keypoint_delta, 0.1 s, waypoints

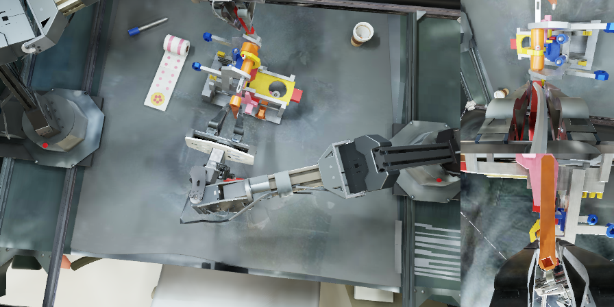R 15 752 244, 32 22 92, -95 9 30, 17. L 33 670 393, 39 91 -13, -87 41 27, 14. Camera 919, 1 98 19, 100 -1 0

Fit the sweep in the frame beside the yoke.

R499492506487500504519496495 L502500499511494494487506501
